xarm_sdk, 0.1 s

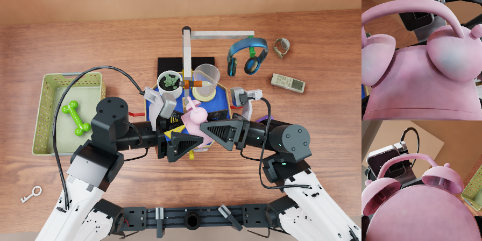R 212 -17 338, 21 97 15, 50 2 -86, 93. L 198 8 331, 14 -97 -20, -77 -24 59, 84. Camera 33 31 895, 32 0 -95, -2 -100 -1
right.set_servo_cartesian([211.6, -16.8, 337.7, -80.3, -28.7, -17.0])
right.set_gripper_position(846)
left.set_servo_cartesian([198.3, 7.9, 331.5, 108.8, -51.2, -6.4])
left.set_gripper_position(761)

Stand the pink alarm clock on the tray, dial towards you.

right.set_servo_cartesian([201.3, -55.8, 330.9, -80.2, -28.6, -16.9])
right.set_gripper_position(850)
left.set_servo_cartesian([197.9, 7.8, 331.8, 108.8, -51.2, -6.4])
left.set_gripper_position(392)
